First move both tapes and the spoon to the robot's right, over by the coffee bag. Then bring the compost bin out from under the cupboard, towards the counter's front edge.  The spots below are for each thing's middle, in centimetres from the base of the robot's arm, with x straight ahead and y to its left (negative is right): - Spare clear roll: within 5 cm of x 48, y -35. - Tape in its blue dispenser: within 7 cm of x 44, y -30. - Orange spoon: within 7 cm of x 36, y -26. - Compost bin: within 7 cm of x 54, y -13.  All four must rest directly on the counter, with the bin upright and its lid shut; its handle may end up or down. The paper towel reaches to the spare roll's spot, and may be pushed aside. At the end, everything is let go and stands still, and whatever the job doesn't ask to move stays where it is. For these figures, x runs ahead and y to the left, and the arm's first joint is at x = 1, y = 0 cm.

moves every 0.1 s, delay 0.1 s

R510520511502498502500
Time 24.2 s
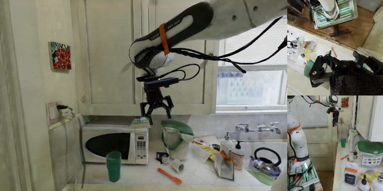C506 R520547372524596487408519467088e580472290

R520541522505497504500
R530559532507495506500
R538567535508494506500
R541567535508494506500
R541565533509493506500
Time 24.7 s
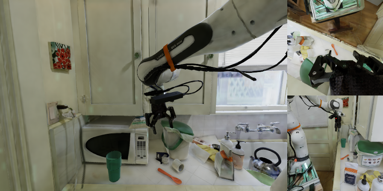C506 R527567383519598494408515464088e581472291

R540564533509493507500
R538564534510493507500
R538565535509493506500
R537567536509493506500
R536567537508493506500
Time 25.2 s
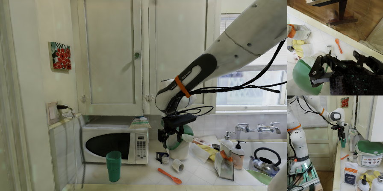C506 R541591396509599507409511459088e581472297

R536568538508493506500
R534564537508493505500
R532561535507494504500
R525550530506495503500
R519540525505496503500
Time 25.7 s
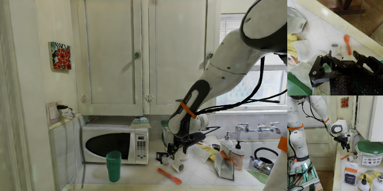C506 R553614407501599517412509454088e577473312

R511524517503497502500
R506511512502498501500
R503502509
R502497509
R502497508
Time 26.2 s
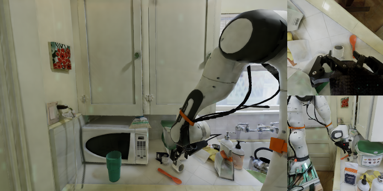C506 R555621410500598518413509452088e574476321

R503497508
R503498506
R503499504
R501500502
hold
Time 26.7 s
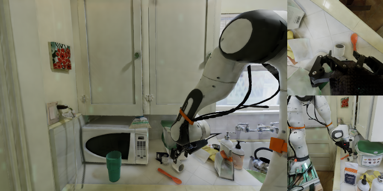C506 R556620412499598519413509452088e574476322

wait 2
R499514506508500503500
R498527512517499505500
R499537512520499506500
R499542508518498505500
R497536506513498504500
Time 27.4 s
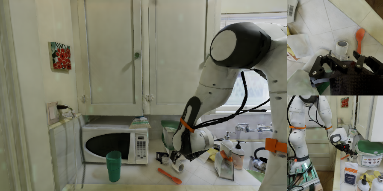C506 R555627417494592538413513453088e572480330

R495528507510498503500
R494519507507498503500
R493512507506498503500
R493506506504498502500
R493503504502498502500
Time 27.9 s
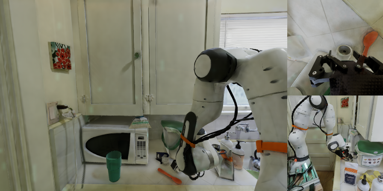C506 R556635419492588547413516454088e569488343

R493500502
R493499501
R494498500
R494498499
R495499498
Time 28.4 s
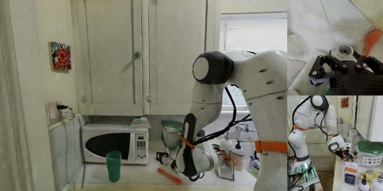C506 R555635420491587548413516453088e569489345

R497499498
R498499499
R498499499
hold
hold
